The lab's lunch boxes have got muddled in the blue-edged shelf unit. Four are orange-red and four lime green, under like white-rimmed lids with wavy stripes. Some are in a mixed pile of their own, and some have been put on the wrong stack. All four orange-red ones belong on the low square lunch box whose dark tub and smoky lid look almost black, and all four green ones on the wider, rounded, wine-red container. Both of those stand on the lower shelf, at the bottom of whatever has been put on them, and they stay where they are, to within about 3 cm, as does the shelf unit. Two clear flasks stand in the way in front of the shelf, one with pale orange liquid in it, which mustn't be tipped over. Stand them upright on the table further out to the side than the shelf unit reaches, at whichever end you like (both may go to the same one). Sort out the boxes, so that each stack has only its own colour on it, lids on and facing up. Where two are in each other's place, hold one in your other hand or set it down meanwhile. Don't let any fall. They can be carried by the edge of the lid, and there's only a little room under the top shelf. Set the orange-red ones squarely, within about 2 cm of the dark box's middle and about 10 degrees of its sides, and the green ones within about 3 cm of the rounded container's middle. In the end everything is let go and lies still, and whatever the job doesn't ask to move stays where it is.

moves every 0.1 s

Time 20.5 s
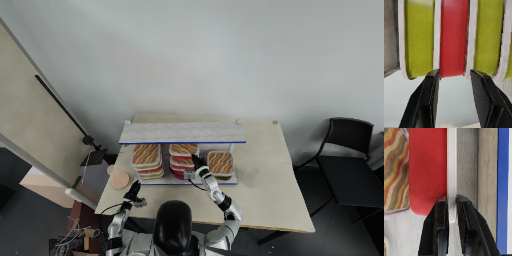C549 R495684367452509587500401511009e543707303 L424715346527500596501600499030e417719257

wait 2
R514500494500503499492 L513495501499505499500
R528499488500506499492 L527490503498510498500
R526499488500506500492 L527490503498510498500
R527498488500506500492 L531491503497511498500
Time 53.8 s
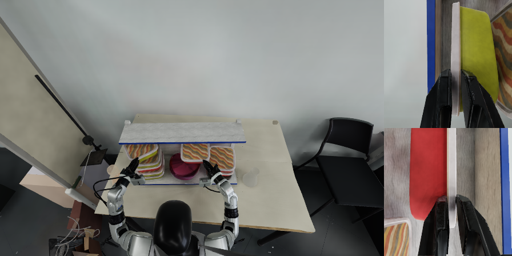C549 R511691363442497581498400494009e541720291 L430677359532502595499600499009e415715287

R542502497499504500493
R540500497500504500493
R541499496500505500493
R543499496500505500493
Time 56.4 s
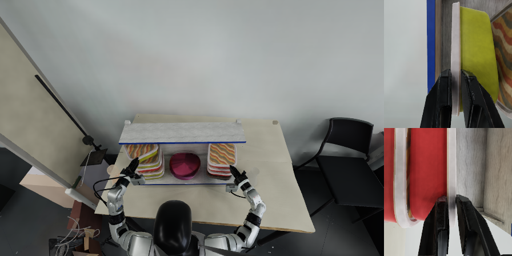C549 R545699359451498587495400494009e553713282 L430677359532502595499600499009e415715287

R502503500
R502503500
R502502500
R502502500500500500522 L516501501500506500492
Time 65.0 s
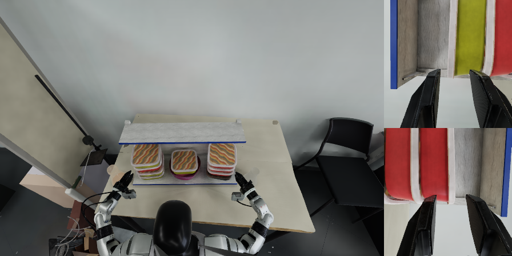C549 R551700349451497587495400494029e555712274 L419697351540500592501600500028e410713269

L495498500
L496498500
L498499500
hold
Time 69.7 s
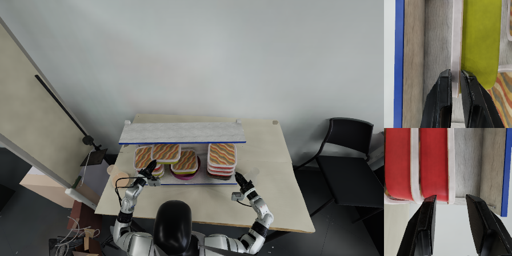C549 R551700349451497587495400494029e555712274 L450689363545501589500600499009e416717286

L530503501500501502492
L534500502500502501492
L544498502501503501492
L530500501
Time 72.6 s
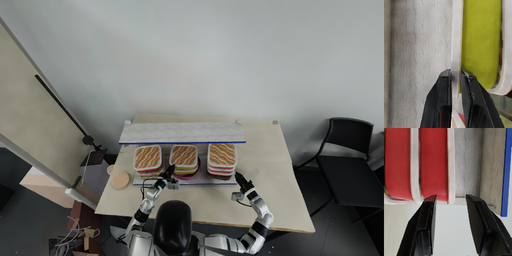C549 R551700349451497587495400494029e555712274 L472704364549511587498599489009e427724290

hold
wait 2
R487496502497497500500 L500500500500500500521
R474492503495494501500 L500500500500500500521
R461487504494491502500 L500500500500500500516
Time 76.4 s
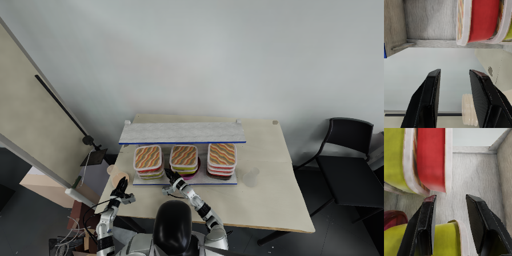C549 R458709359427503568498400502029e522722297 L410705346517503599499600497028e413714258

R489500499 L487499498
R490498498 L489498498
R492496498 L492497498
R493494497503499500500 L494497499
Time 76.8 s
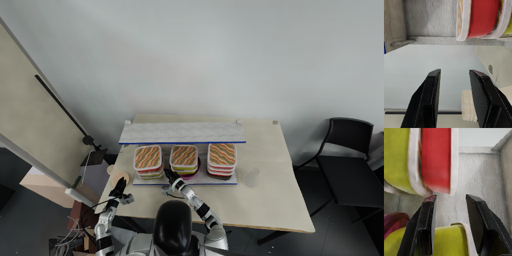C549 R457710359427503568498400502029e521722298 L408705346517502599499600498028e412713258

R493493497503499500500 L494497499
R493493497503499500500 L494498499
R493493496503499500500 L495497499
R495495497 L496498499
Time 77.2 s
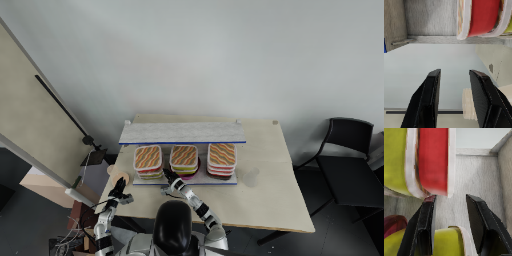C549 R456709359427502568498400500029e521722298 L407705346516502599498600498028e412713258

R497497498 L498498499
R498498499
R499498499
hold
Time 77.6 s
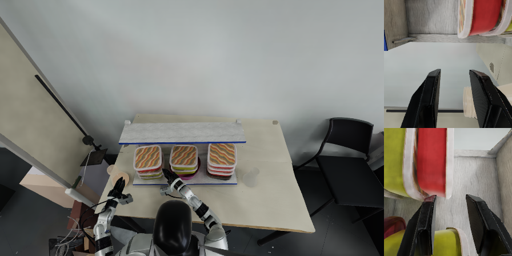C549 R456709359427501568498400499029e520722298 L407704346516502599499600498028e412713258

hold
hold
hold
R492501508
R483502515498500500500
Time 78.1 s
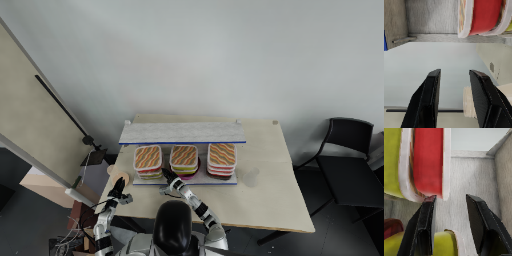C549 R454708360426501568498400498029e519721299 L407704346516502599499600498028e412713258

R479504520
R481506520
R488505516
R492504510
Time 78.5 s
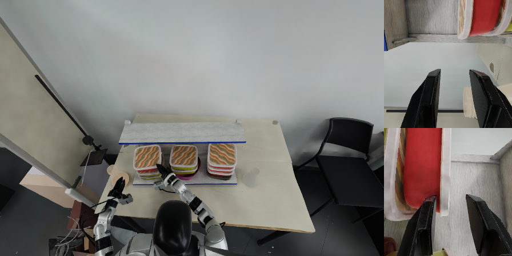C549 R447708365427502568497400499029e513717304 L407704346516502599499600498028e412713258

R498504506499501501471
R499502503499500501471
R501500502499500501485
R500499501499500501493
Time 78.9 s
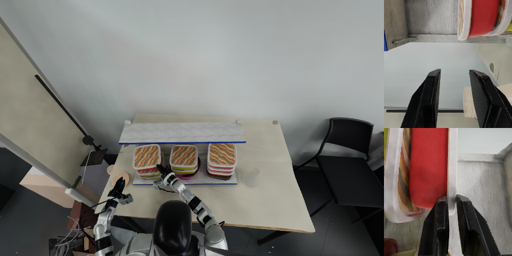C549 R446709366427502568496400500009e512716304 L407704346516502599499600498028e412713258

R500499501499500501493
R500499501499500501493
R501486501500500502493
R502473500501500503493
R503454499504500503493
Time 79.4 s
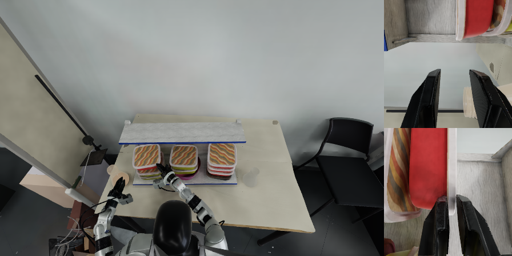C549 R447705366427503568497400500009e512715305 L407704346516502599499600498028e412713258

R504440500505500503493
R503442499505500502493
R502452498504500502493
R502473499
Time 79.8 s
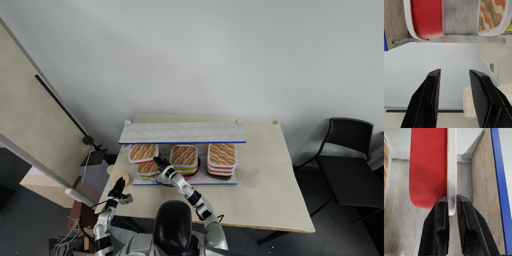C549 R447688366426499567498400495009e511710309 L407704346516502599499600498028e412713258

R503486501
R503495501
R502495501
R502495501
R502495501
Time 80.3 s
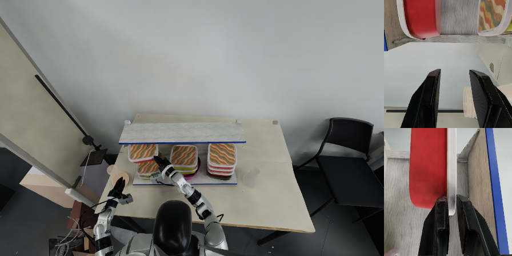C549 R447686366426498568498400495009e511709310 L407704346516502599499600498028e412713258

R502496501
R501496500
R500497500
hold
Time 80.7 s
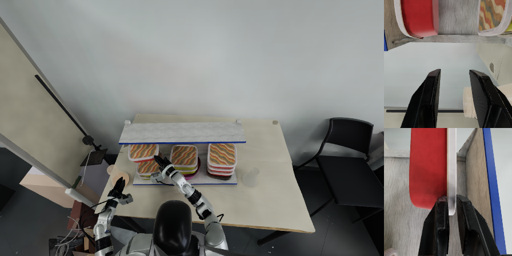C549 R447685366427497568499400494009e511709310 L407704346516502599499600498028e412713258

hold
hold
hold
R515499499
R530497499499498500493
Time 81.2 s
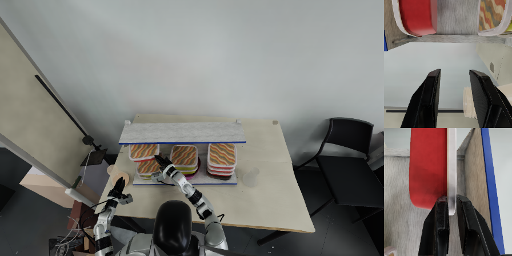C549 R450685366427497568499400494009e513709310 L407704346516502599499600498028e412713258

R529497498
R528496497500496501493
R530496497500496501493
R540497500
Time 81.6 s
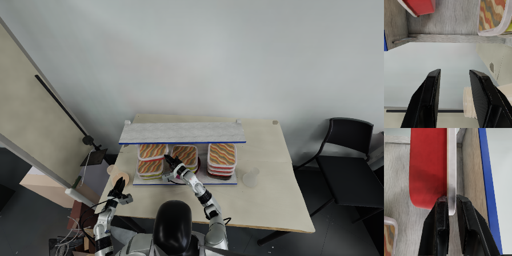C549 R462684366425496567499400494009e522711309 L407704346516502599499600498028e412713258

R540496500499497501493
R540496499499497501493
R540497500499497501493
R541497500499497501493
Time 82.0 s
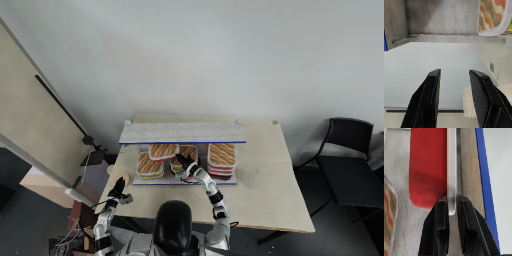C549 R475683367424496565500400494009e531711307 L407704346516502599499600498028e412713258

R540496499499497501493
R543497501
R543497500
R543497500498501501493
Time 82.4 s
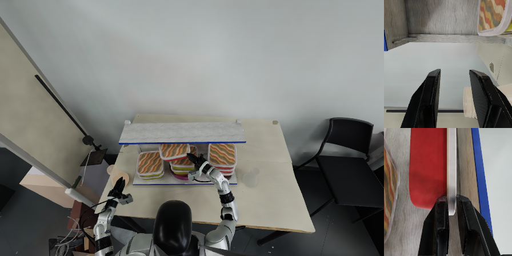C549 R491681366423496564500400494009e541708304 L407704346516502599499600498028e412713258

R543496499
R529497499
R530498498499503501493
R534499496500506501493
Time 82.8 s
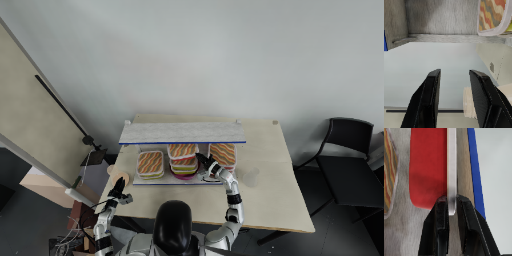C549 R502680366425496566500400495009e546707301 L407704346516502599499600498028e412713258

R545498496500509500493
R530496496501505500493
R529496495500505500493
R534498495499507500493
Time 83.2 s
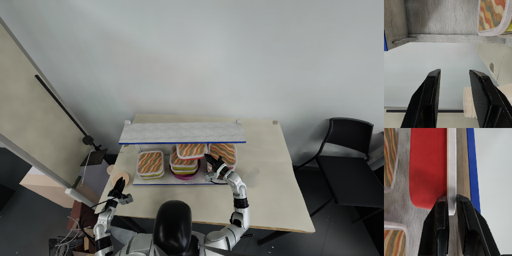C549 R513679364430496571499400494009e550706296 L407704346516502599499600498028e412713258

R545499495499510499493
R545497494500509500493
R545497493501508500493
R547498494500509500493
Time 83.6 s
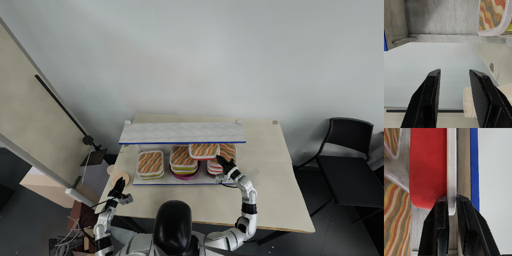C549 R527679362438498578497400495009e555705290 L407704346516502599499600498028e412713258

R532497495500506500493
R532497495500506500493 L504506502500502500500
R536498494500507499493 L508512503499504500500
R546499494500509498493 L511518504499506500500
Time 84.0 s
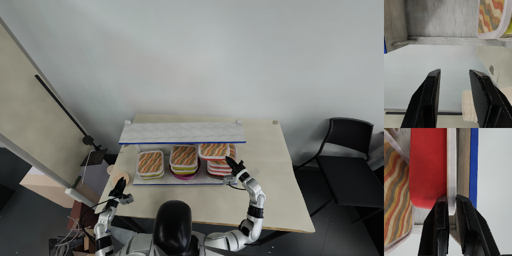C549 R539679361444499583495400495009e558703287 L408706346518501598499600499028e412713259

R534498495500506500493 L509516503498505500500
R527505496500505500493 L513520504499506500500
R521511496500504500493 L516522506499508500500
R521514497499504499493 L517524506500508500500
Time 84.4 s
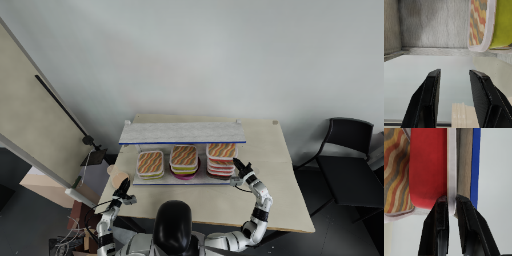C549 R547680359449498586495400494009e559702285 L413711348526501597499600499028e412715261

R519513498499503498493 L514522505499507500500
R514509498499503499493 L511517503499505500500
R508509499499502499493 L509515502499505500500
R503507499 L508513502500504500500
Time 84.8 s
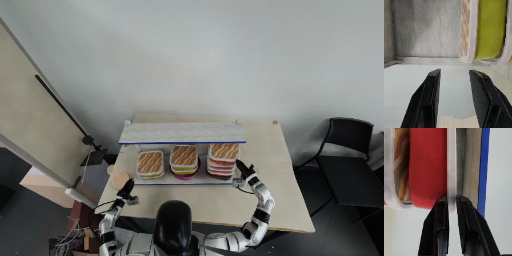C549 R550683359450498587495400495009e559703284 L416716349531501595499600499028e413716263

R501507499499500499493 L507513502499503500500
R501507499 L507511503499503500500
R501506500499499499493 L507510502
R501508500 L506510502500503500500
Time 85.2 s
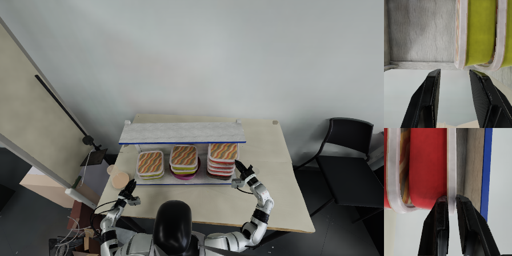C549 R549685359449498586494400494009e558704284 L418719350534502594499600499028e413716264

R500508500 L506510502
R501507500 L505508502
R502505500 L504505501
R503503499 L503503500
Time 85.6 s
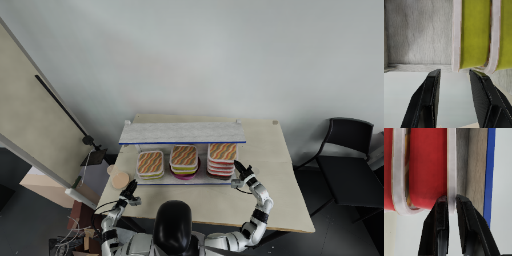C549 R548686359449498586494400494009e558704284 L418721350535502594498600499028e413717265

R503503499 L502502500
R503503499 L502502501
R503503499 L502502501
R503502499 L502502500
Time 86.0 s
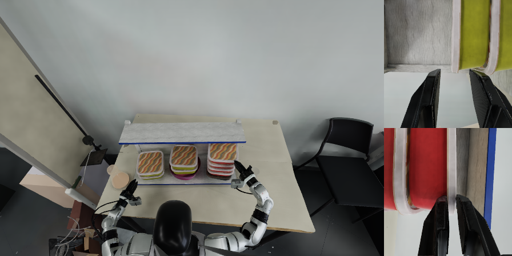C549 R548686359449498586494400494009e558704284 L419721350535502594499600499028e413717265

R502502500
R502502500
R501502500
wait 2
R501501500500500500522 L505501511
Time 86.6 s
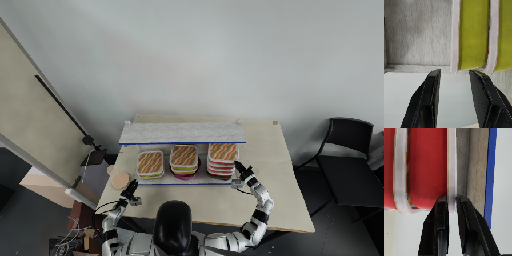C549 R549686359449498586494400494009e558704284 L419721350535502594499600499028e413717265

R501501500500500500522 L510503523499499500500
R500501500500500500516 L511503528
L509503526499499500500
L506503519
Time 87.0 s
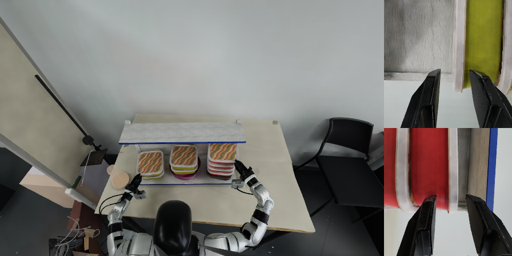C549 R549687359449499586494400495029e558704284 L423720358536500593499600500028e415719272

L504504513
L501503506499499500472
L500501503499500500472
L500500501499500500484
